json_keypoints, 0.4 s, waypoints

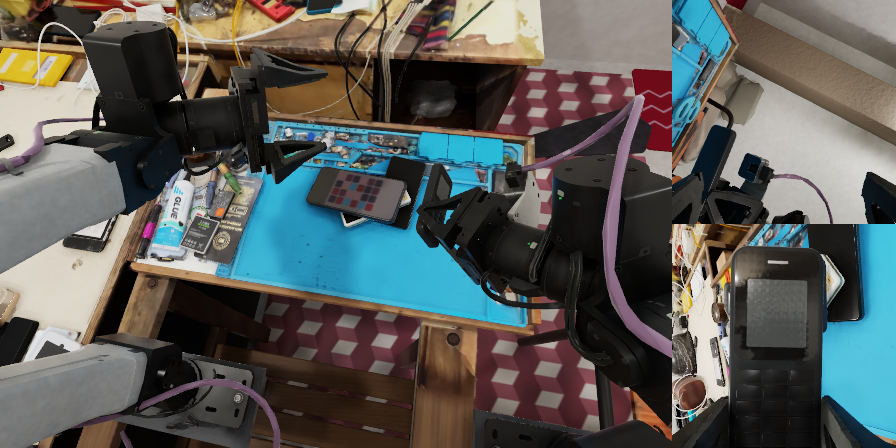R 237 -59 148, 45 67 -59, -19 -57 -80, 45. L 328 100 219, 44 -86 -25, 46 -2 89, 83. Camera 51 -2 560, 37 14 -92, 17 -98 -8
{"right": {"points": [182.2, -139.4, 217.9, 242.9, -40.2, 173.9, 230.2, -77.2, 121.5]}, "left": {"points": [274.4, 202.9, 249.4, 351.5, 98.7, 264.9, 303.7, 100.4, 174.0]}}

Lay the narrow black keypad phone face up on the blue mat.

{"right": {"points": [164.2, -132.4, 201.3, 220.4, -61.5, 118.0, 210.7, -106.0, 90.5]}, "left": {"points": [277.3, 222.7, 273.9, 373.8, 136.3, 249.2, 293.5, 136.9, 175.1]}}
